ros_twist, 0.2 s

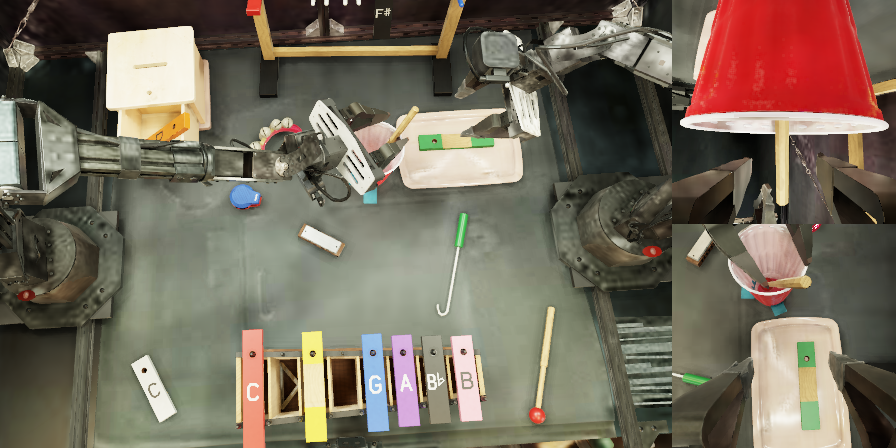R 157 -201 178, 0 64 -76, 100 1 1, 60. L 157 -96 136, 41 -78 -47, 88 47 -2, 47. Camera -201 6 854, 28 0 -96, -6 -100 -1

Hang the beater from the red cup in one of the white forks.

right_twist: {linear: {x: 0.000, y: 0.000, z: 0.000}, angular: {x: 0.00, y: 0.00, z: 0.00}}
right_gripper: {position: 0.060}
left_twist: {linear: {x: 0.007, y: -0.013, z: -0.006}, angular: {x: 0.00, y: 0.02, z: 0.02}}
left_gripper: {position: 0.047}
